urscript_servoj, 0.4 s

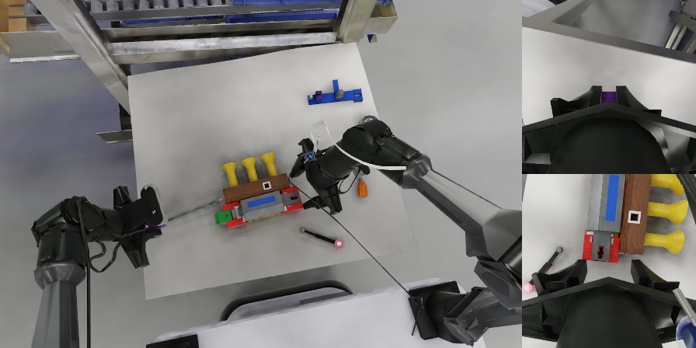R joints 26 109 -81 25 62 97, 307 -41 46, -7 38 -92, 99 17 -1, 62. L joints 10 93 -60 -19 65 98, 285 286 44, 3 -29 -96, 98 19 -3, 16. Camera 161 84 750, 27 -6 -96, -19 -98 1
servoj([0.4590, 1.8977, -1.4133, 0.4430, 1.0904, 1.6996]) # right
rq_move(69) # right
servoj([0.1830, 1.6156, -1.0441, -0.3272, 1.1330, 1.7054]) # left
rq_move(208) # left

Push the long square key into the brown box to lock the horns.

servoj([0.4583, 1.8995, -1.4119, 0.4425, 1.0967, 1.6983]) # right
servoj([0.1904, 1.6213, -1.0453, -0.2929, 1.1166, 1.7046]) # left
rq_move(255) # left
